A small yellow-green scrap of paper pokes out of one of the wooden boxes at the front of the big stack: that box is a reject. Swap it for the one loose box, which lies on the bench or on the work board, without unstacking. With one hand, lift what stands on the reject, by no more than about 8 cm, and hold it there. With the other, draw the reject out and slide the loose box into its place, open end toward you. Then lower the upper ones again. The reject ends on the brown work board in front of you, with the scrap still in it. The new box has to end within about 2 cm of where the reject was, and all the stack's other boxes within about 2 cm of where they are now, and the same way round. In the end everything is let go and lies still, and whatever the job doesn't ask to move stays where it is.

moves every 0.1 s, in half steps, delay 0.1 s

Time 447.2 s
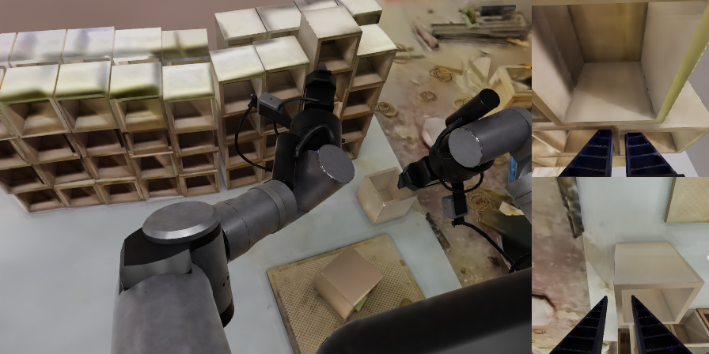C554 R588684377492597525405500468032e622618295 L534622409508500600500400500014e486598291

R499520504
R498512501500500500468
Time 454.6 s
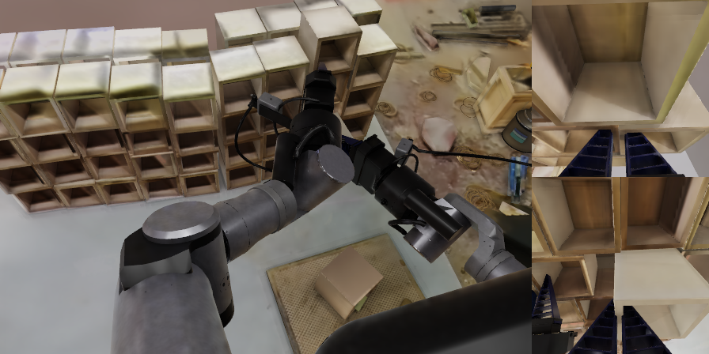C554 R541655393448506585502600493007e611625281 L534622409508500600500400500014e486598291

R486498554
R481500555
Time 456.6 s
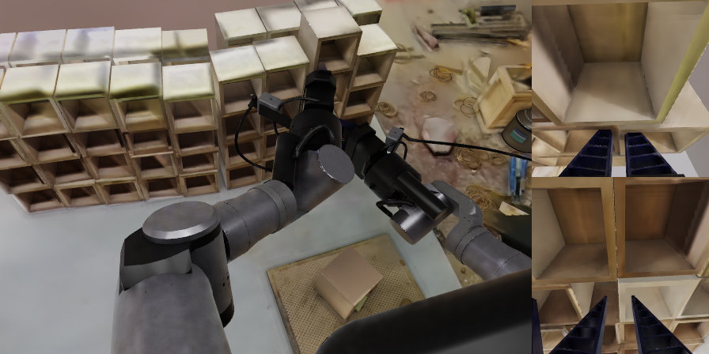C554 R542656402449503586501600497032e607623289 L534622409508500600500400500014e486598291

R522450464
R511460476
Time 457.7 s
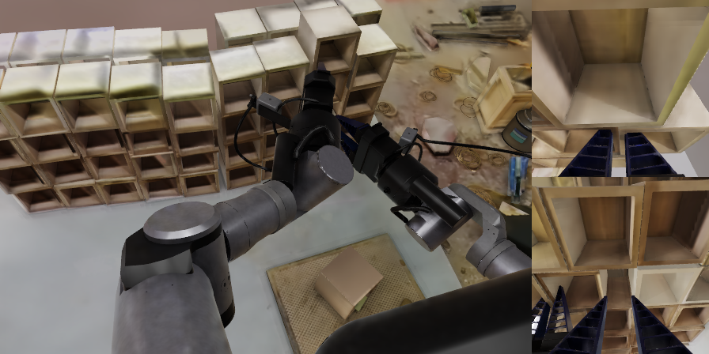C554 R546651397449503586501600497032e615625282 L533623409508499600500400499014e487599291

R525508490 L502534499
R525506490 L500534500
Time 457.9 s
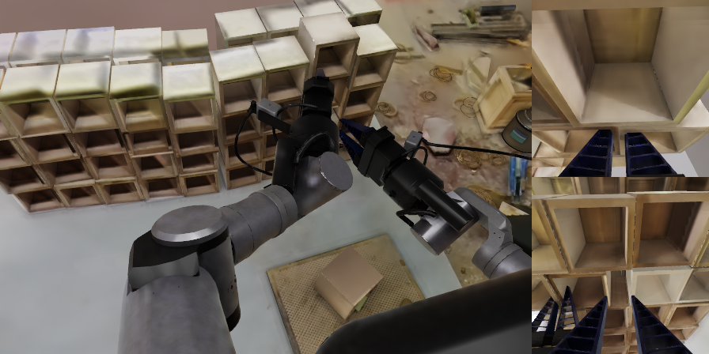C554 R548652396449503586501600497032e616625281 L533626409508499600499400499014e489600290

R525506490 L500532500
R521506491 L500528500
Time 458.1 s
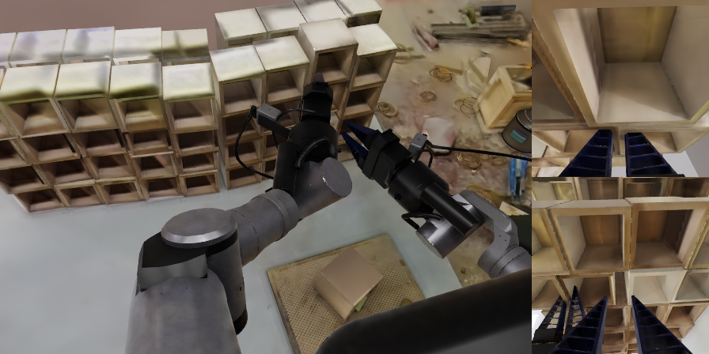C554 R551653395449503586501600497032e618624280 L533630409508499600499400499014e491600290

R516504494 L502526499
R511502499 L502520499
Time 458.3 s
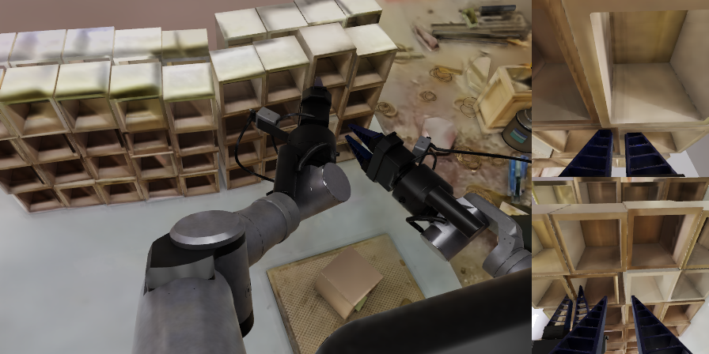C554 R552653394448504586501600496032e619624279 L533632409508499600499400499014e492601290

R506498502 L500516500
L502508501498500501527
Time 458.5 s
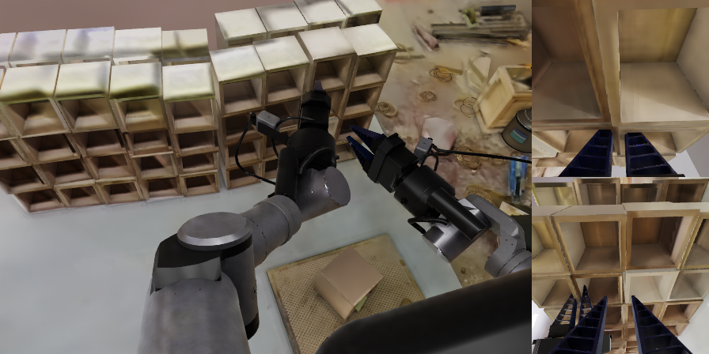C554 R553653394448503586501600497032e619624279 L533633409508499600500400499014e494601290

L502504499498500501527
L504500499501500498521
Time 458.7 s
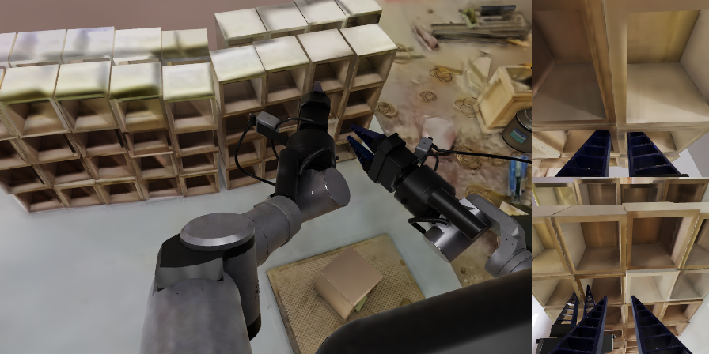C554 R553653394448503586501600497032e619624279 L534634409508500600500400500036e494601290

hold
hold
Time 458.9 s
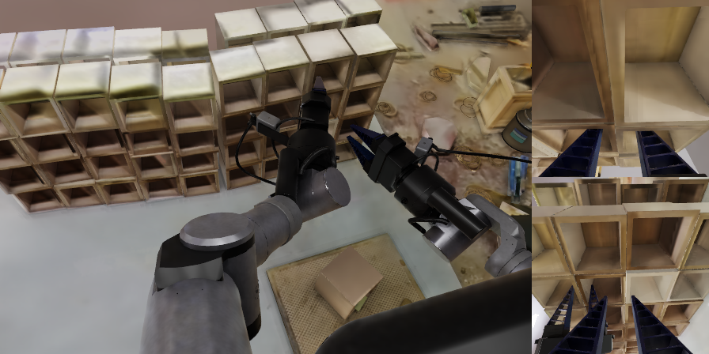C554 R553653394448503586501600497032e619624279 L533634409508500600500400500040e494601290

hold
hold
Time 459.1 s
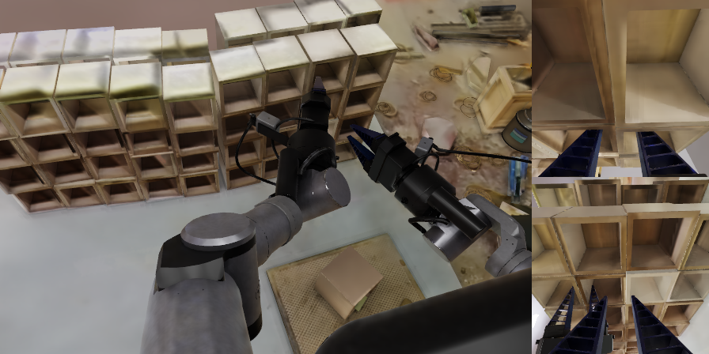C554 R553653394449503586501600497032e619624279 L533634409508500600500400500040e493602289

R507500496 L499500471
R514498493 L497500448
R514498493 L494502443e438506484
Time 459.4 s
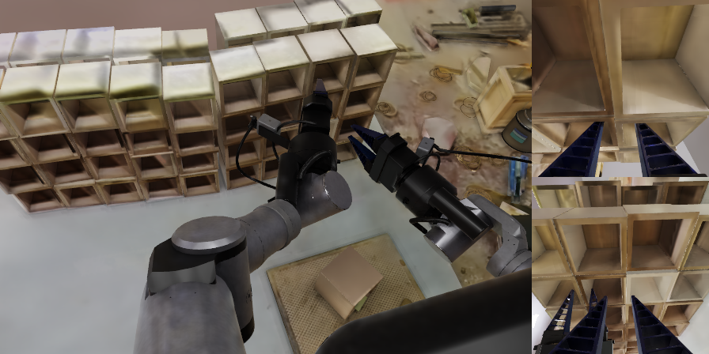C554 R554653393449503586501600497032e620624279 L533634404507500600501400500040e489603288

R509498496 L499498456e457500491
R514474493 L502472461
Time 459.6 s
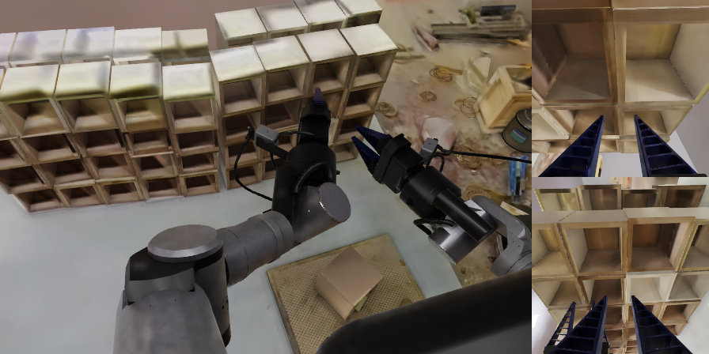C554 R556653393449503586501600497032e622624278 L533634399508500600500400500040e483603286

R523448490 L499450458
R513460491 L499462473
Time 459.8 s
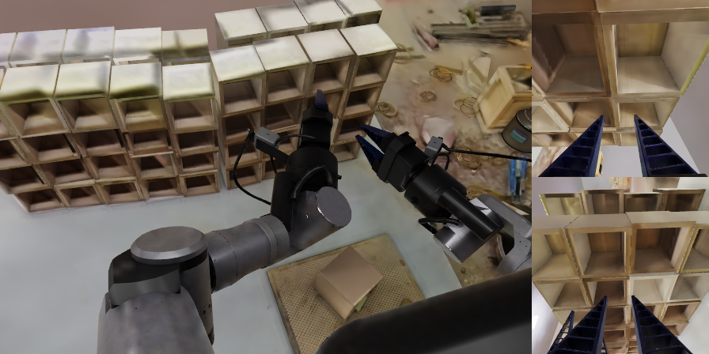C554 R559648392449504586501600496032e625623277 L532629395507500600501400500040e479602286

R498488493 L503486490
R495504497
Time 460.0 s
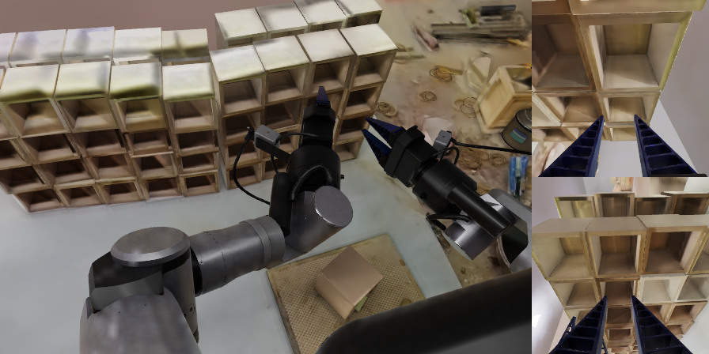C554 R559646392449503586501600497032e627622276 L533627394508500600500400500040e477602285

R497502497 L496502501
R497502497 L496502501
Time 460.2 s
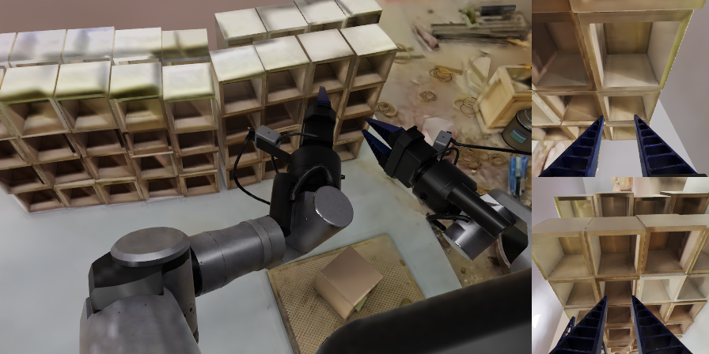C554 R559646392449503586501600497032e627622276 L533627394508500600500400500040e477602285

R497502497
R496502499
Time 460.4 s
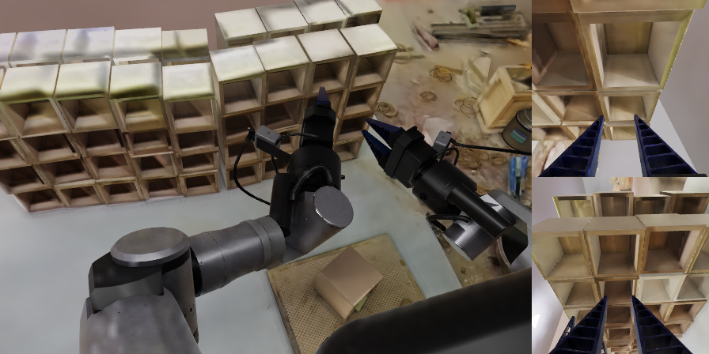C554 R559646392449503586501600497032e627623276 L533627394508500600500400500040e477602285

hold
hold
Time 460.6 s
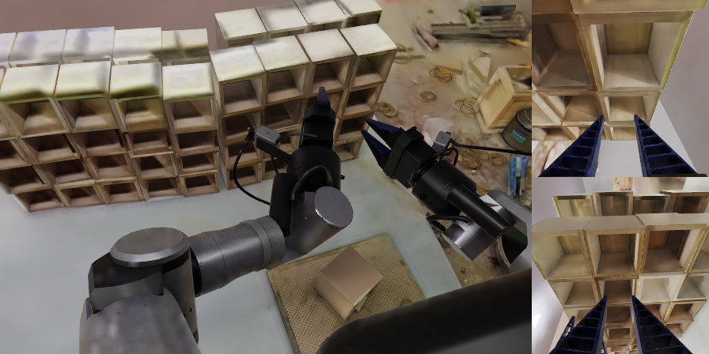C554 R559647392449503586501600497032e627623276 L533627394508500600500400500040e477602285

hold
hold
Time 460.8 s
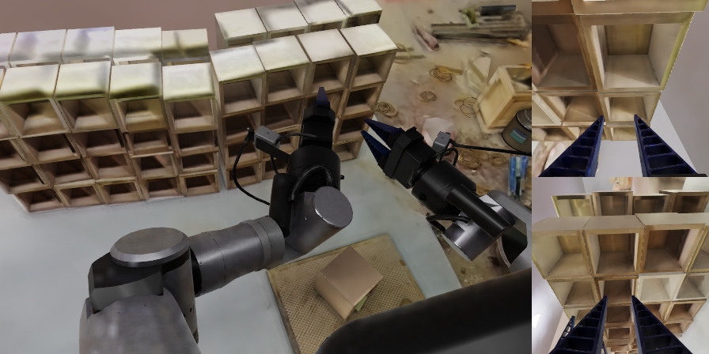C554 R559646392449503586501600497032e627623276 L533627394508500600500400500040e477602285

hold
hold
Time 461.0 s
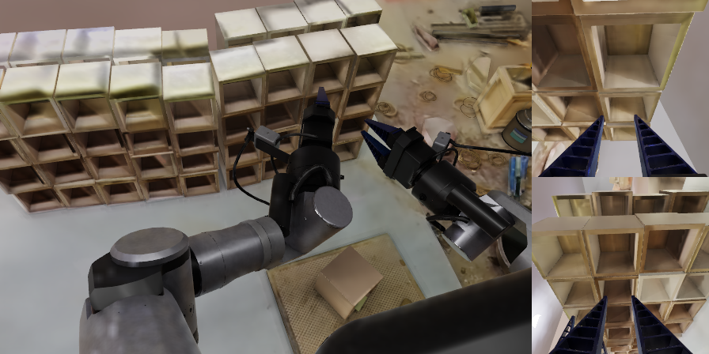C554 R559647392449503586501600497032e627623276 L533627394508500600500400500040e477602285

hold
hold
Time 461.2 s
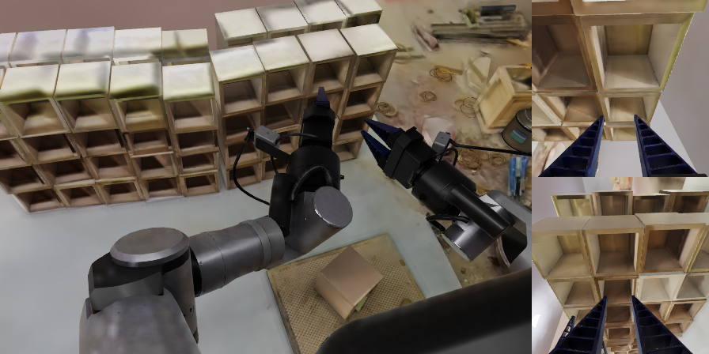C554 R559646392449503586501600497032e627623276 L533627394508500600500400500040e477602285

done
